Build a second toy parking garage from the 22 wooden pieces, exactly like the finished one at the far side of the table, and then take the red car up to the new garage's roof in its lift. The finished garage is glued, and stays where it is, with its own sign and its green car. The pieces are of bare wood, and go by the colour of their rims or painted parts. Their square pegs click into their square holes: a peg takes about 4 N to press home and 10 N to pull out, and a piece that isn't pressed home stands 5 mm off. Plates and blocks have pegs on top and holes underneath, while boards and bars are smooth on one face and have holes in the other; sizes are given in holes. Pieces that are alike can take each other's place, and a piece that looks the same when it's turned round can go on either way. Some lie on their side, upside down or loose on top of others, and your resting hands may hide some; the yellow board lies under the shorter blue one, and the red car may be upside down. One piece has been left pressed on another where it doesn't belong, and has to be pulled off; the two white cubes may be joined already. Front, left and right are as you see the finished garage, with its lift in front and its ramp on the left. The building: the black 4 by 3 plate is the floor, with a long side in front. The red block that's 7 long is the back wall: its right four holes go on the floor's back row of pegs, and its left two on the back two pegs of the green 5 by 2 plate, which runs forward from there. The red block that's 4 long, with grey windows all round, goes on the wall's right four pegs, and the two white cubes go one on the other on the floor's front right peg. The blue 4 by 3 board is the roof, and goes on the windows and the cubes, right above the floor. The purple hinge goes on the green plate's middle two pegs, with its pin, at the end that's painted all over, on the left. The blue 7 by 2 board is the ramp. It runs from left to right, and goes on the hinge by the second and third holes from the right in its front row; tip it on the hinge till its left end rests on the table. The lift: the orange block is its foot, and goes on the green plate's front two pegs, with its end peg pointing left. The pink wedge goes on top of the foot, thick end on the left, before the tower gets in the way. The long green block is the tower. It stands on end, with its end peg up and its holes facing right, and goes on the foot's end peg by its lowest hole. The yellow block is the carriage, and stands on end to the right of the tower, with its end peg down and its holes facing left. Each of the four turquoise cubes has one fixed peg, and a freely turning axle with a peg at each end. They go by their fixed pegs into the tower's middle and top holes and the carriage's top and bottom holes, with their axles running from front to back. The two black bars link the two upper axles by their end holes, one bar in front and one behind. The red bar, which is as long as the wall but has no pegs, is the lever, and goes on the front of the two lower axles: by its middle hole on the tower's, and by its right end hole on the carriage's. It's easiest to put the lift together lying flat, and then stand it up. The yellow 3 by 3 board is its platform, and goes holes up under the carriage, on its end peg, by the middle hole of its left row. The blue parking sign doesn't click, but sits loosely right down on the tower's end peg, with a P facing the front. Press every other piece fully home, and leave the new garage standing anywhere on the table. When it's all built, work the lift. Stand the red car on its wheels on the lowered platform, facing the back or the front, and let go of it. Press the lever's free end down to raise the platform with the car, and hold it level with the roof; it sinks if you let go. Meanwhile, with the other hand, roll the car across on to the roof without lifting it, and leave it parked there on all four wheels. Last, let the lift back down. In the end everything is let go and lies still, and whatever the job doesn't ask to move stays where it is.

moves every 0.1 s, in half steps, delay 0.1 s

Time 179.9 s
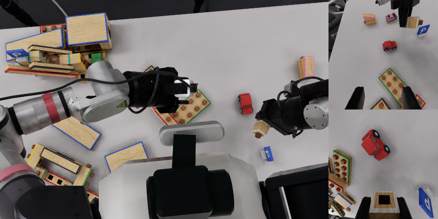C581 R569778287456590499576537448031e626674257 L515756303576564512505513401048e413697266

R390464549466556537490 L505500494
R390470551462554536490
R392476549458550538490
R401486546458544534490
R411498543461538530490
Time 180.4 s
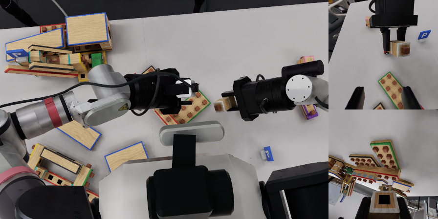C581 R543770298430572500531530410031e621686260 L516756303577562513507512401048e414699264

R437502529474526521490e462560500
R460504518482516514490e472542495
R483504508491508507490
R496500504
hold
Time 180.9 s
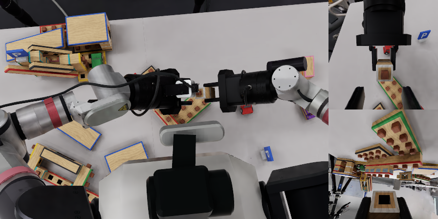C581 R529771305419559501507512401031e612698262 L516756302577562513507512401048e414700264

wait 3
L506504501
L512508501
L524516501
L534522502
L538526504
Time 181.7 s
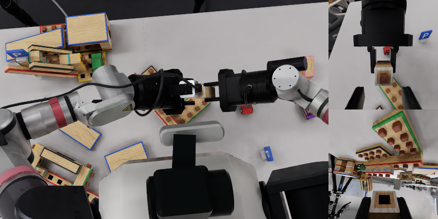C581 R529771305419559502507512401031e612698262 L519758303577563513507512401048e417701264

L540528506
L534524506
L528518503
L516512502
L510506501
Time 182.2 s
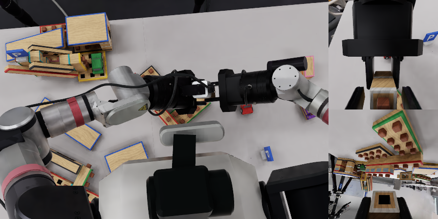C581 R529771305419559502507512401031e612698262 L527764304577563513507512401048e424706266

L506502503500500498460
L504500500500500498460
L502500500500500500465
L502500500500500500470
L502500500500500500470
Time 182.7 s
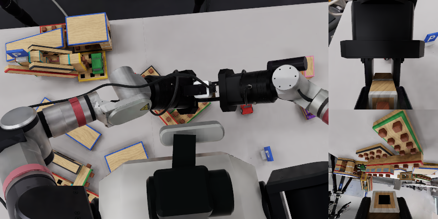C581 R529771305419559502507512401031e612698262 L528765304577562513507511401031e425706266

L502500500500500500470
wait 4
R498500500500500500514
R498500500500500500512
R498500500500500500510
hold
hold
